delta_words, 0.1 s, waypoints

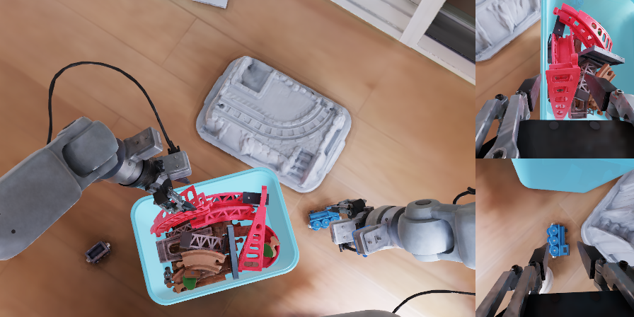R 201 1351 201, -40 90 20, -25 -31 92, 42. L -96 1277 240, 51 85 -10, 26 -26 -93, 61. Camera 1445, 0 97 24, 100 0 0

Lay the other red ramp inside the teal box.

R away 1 tipaway 0 open 1 L right 4 down 5 near 1 tipaway 0 open 1
